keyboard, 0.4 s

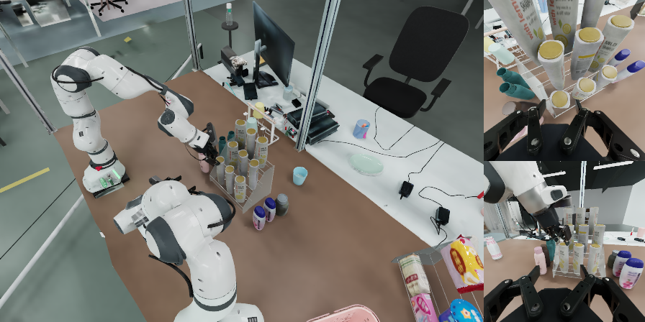R -240 1022 756, 61 23 76, 78 0 -62, 88. L -120 1035 913, 51 85 11, 22 0 -98, 68. Camera 1262, 0 76 65, 100 0 0

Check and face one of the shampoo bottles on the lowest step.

L> d9 f18 w5 e3
